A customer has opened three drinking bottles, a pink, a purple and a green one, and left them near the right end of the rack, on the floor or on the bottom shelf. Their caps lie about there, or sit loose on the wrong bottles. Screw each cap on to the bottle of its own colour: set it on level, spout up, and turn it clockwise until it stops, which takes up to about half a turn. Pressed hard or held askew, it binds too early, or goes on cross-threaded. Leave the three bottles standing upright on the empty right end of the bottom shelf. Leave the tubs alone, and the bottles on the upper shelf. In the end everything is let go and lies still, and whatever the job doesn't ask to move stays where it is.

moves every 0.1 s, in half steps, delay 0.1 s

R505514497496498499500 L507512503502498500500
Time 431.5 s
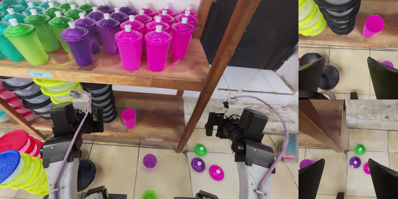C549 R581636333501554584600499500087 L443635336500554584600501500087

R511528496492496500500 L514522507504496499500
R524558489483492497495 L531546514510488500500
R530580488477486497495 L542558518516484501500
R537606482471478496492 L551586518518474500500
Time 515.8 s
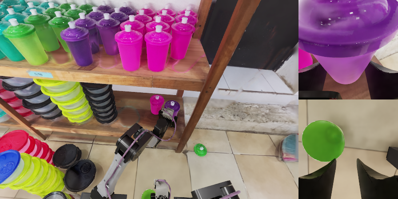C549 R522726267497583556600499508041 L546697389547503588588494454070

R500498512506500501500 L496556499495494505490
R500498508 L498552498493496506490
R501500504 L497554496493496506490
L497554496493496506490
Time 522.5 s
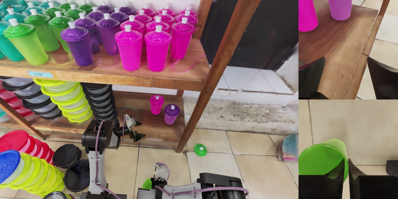C549 R521717291506580560600499491007 L500704364594508534534497406087

R498402611496510503494
R505398605495510503494
R510390600495510505494
R514386597496510509494
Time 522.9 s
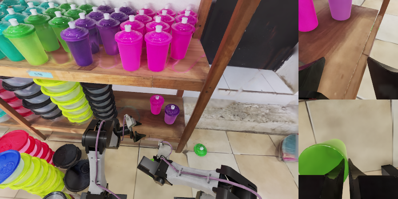C549 R525703310517580557597495478007 L500704364594508534534497406087

R516382597496512511494
R520380596498514511494
R513388603498514511494
R509402611498516509494
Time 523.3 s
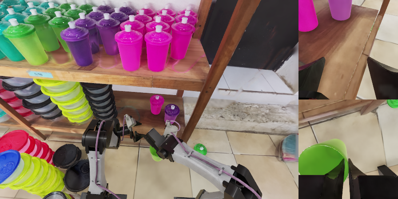C549 R530686325522581555594497467007 L500704364594508534534497406087

R493432624497518507494
R480452633498520509494
R463484636500518508494
R454508632502518508494
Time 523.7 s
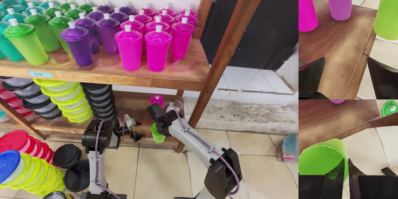C549 R530675350530581550588496453007 L500704364594508534534497406087

R457532601502514508494
R470546572502514508494
R484542540504510507494
R489534527506508509494
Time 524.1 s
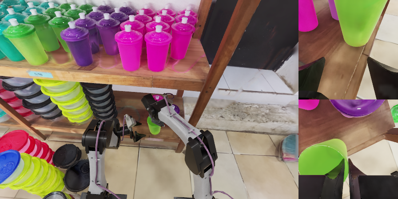C549 R525683362533582547586495449007 L500704364594508534534497406087

R495520513506506507494
R502522502501504504494
R504518497
R504512497
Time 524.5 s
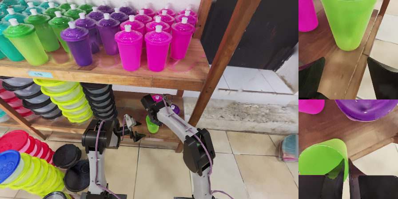C549 R523685365532581550586498448007 L500704364594508534534497406087

R504512497
R504512497
R504512497
R504512497
R504512497
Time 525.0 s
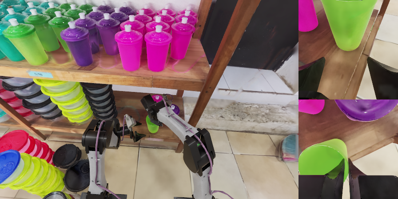C549 R523685365532581550586498448007 L500704364594508534534497406087

R504512497
R504512497496504503528
R504512497496504503528
R502510498496504503521
R500508498
R498506498
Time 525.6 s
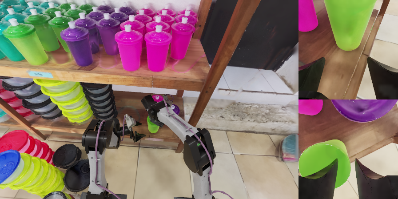C549 R524686365532581549585499447033 L500704364594508534534497406087

R497506496
R497504496
R495490495
R494478493
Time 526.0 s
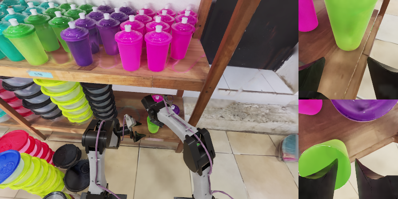C549 R524687364532582548584498446033 L500704364594508534534497406087

R491450494
R483422497507498505500
R487426468510498508500
R498442429510498508500
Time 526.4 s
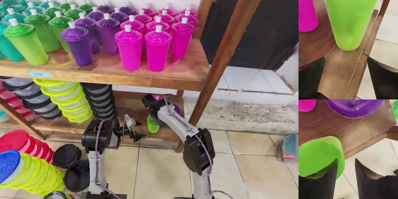C549 R525683362534583544584495445033 L500704364594508534534497406087

R513464383510498508500
R519478365511498512500
R533498363511498514500
R542516367507498515500
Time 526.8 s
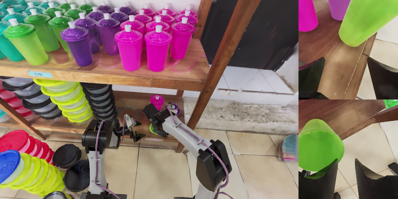C549 R529683343532583545584496447033 L500704364594508534534497406087

R556530376503498516505
R566536386501496516505
R585542409500492518500
R602544428496488519500
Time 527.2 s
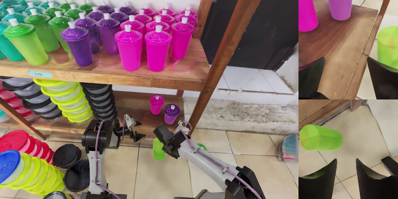C549 R541691321527585545584502446038 L500704364594508534534497406087

R612544458491482518500
R609544473487474515500
R603544493484464513500
R599546506482458514500
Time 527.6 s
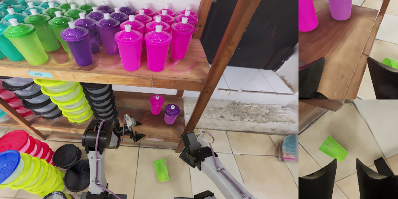C549 R563699315520589541580509441038 L500704364594508534534497406087

R597550527480454514505
R598558539479452515505
R593556566480452514505
R594544601490456512500
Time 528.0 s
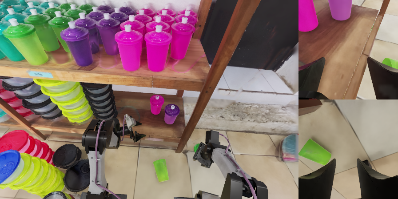C549 R584713317506597523584507447043 L500704364594508534534497406087

R588548619491462508500
R584556621489468504500
R573566624486474501500
R566574623484480499500
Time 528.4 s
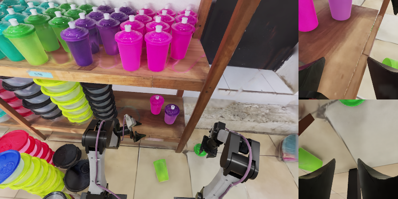C549 R596724332499599512590506456044 L500704364594508534534497406087

R553576609485486497500
R542576595489488494500
R528560568494490493500
R518546549498492492500
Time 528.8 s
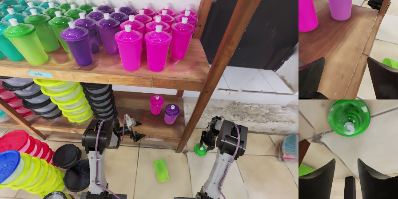C549 R605742348496600500591503459044 L500704364594508534534497406087

R509518533501492494500
R506500529503492493500
R505490525505492495500
R503488524505492495500
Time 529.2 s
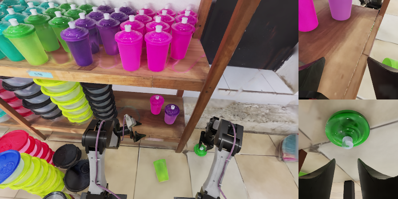C549 R606746349497600498591502459044 L500704364594508534534497406087

R502490522505492497500
R502490522504492497500
R502490518504494497500
R502494512
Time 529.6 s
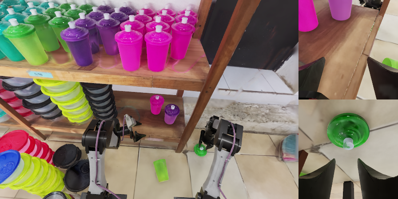C549 R606745352499600500592501462044 L500704364594508534534497406087

hold
hold
hold
hold
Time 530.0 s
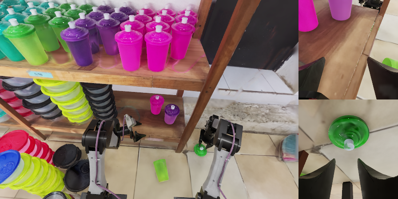C549 R606744352499600500593501463044 L500704364594508534535497406087

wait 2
L505498493498496502500
L507496486495490507500
L516494468491482516500
L522496450488476523500
L534498438486470531500
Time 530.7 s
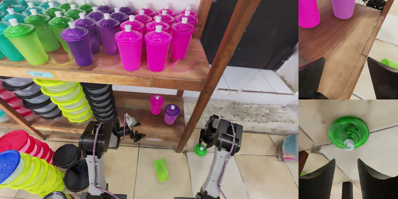C549 R606744352499600500593501463044 L501702360590517541542492410087

L534502436483462538500
L530510437480454541500
L525518442480450541500
L519532443474446540500
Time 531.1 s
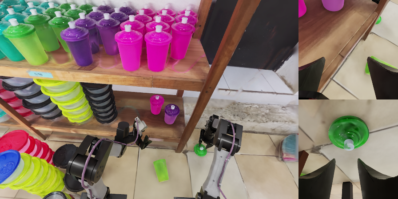C549 R606744352499600500593501463044 L510700348578539550557492418087

L513540444467442539500
L511546445465440536500
L515540456468438533500
L526532466473438528500
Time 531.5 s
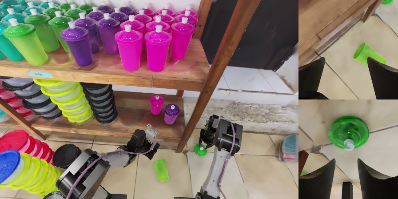C549 R606744352499600500593501463044 L513708334553567552575492435087

L532532469472438524500
L532550465468438523500
L530562459466438521500
L534560456467440517500
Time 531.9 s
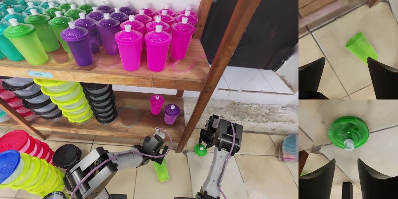C549 R606744352499600500593501463044 L518712327530582549589495454087

L537558453466440513500
L541556451465440509500
L542558446463442508500
L542562444462442506500
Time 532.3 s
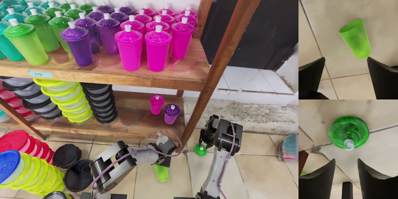C549 R606744352499600500593501463044 L523721318506594534599499485087

L542566438460444502500
L538574439461448500500
L534578438461452500500
L522578450469466500500
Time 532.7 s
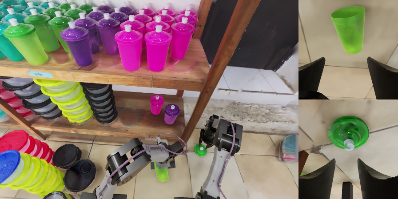C549 R606744352499600500593501463044 L529729311499598518599499513087

L514574460478476501500
L506554468484488503500
L503538477491494504500
L502526481493498504500
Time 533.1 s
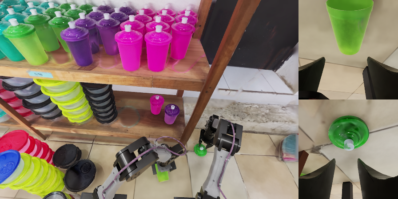C549 R606744352499600500593501463044 L530735308497599510597500523087

L501524484495500503500
L498526482495502503500
L496526482495502505500
L497522484495502505500
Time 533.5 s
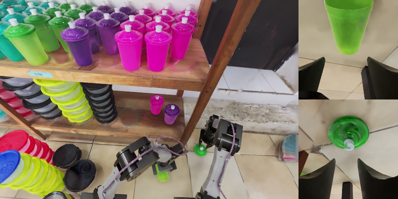C549 R606744352499600500593501463044 L530736307498600509597500524087

L498512490
L502504498
hold
hold
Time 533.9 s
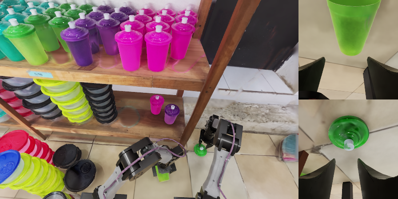C549 R606744352499600500593501463044 L530738306496600507597502523087

hold
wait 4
R500512500 L509508496500504500500
R502524502 L521516492
R504538499 L517546494
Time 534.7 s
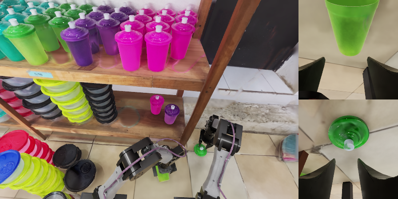C549 R606746352499600499593501463044 L531739306496600507598502522087

R505546503 L510570500500502500500
R503540504 L499576504
R503534505 L493570504
R504520507 L497550507
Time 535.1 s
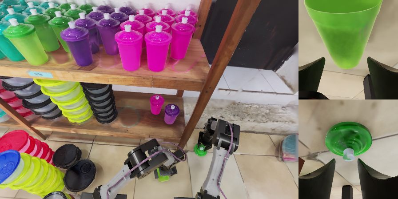C549 R606753351498600498593501463044 L532752305495600507598503521087

R504510507 L500538510
R504504507 L500522510
R504500507 L500514508
R504500507 L497506507
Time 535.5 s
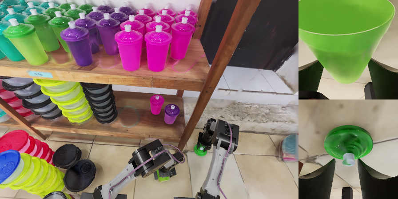C549 R606754351498600498593501463044 L533757305495600507598503521087

R504500507 L498502509
R504500507 L497500507
R501500504 L497502507
L497502507
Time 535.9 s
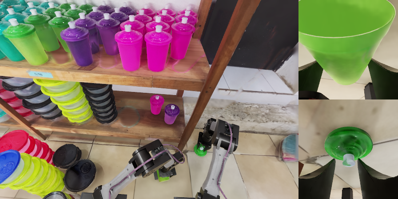C549 R606754352499600499593501463044 L533757305496600507598503521087

L497500505
L497500505
L497500505
L496500503
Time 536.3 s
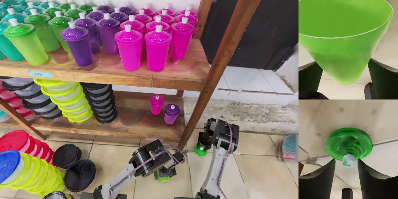C549 R606754352499600500593501463044 L533757305496600507598502520087

L496502503
hold
R500500498500502500460 L498500500500500500460
R500500498500502500460 L498500498500500500460
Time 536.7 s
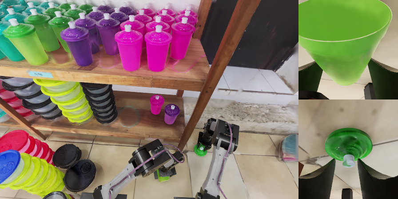C549 R606754352499600500593501463025 L533757306496600507598502520070

R500500498500502500475 L498500498500500500460
R499500496500500500479 L498500498500500500460
R499500496500500500479 L496500499500500500460
R497500495498500500479 L496500499500500502460
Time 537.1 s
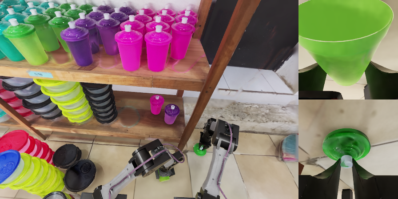C549 R606755353499600500593501463021 L533757306497600507598502520069

R499500494 L495502497
R499500496 L495500497
R499500496 L495500497
R499500496 L495500497
L496500499
L498500498
R500484498 L498486498
R500466498 L498470498
R498438480500494500490 L495442503511502502490
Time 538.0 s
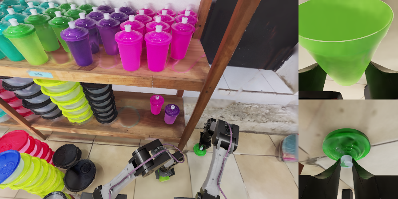C549 R606755352499600499593501463021 L532757306496600507598503520069

R502410469506488499490 L499416513522504499490
R502388442510476498490 L500406529544510497490
R506380421514464497490 L499412537559514498490
R500386402514456497490 L485430538566518505490
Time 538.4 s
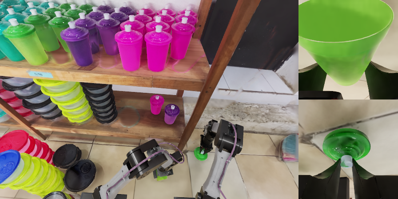C549 R603744339497600495595501469021 L528748306493598516598504518069

R495396399512450500490 L476442542571520506490
R485400399512446500490 L470442551573524505490
R480400402512444500490 L468436554573526505490
R467394409510442500490 L467428556573526505490
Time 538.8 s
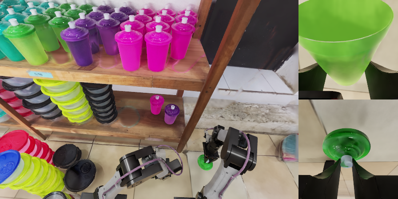C549 R599725316497600497600503495021 L523742312498586552600499506069

R459390419510442500490 L466424554573526505490
R445386440512442500490 L463418547571524506490
R432384457512442500490 L461416539569520508490
R418386478512444500490 L461408527568514511490
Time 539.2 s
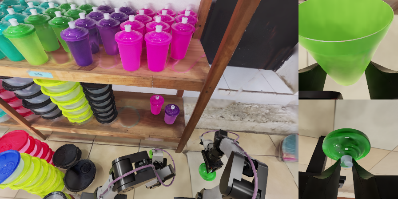C549 R591708302496600496598504520021 L520734318508566575600494494069

R410388488512448500490 L461404518566506511490
R402386510513452501490 L463398510565498509490
R397382534516458501490 L464396503565490507490
R383392547515462503490 L467410497555486509490
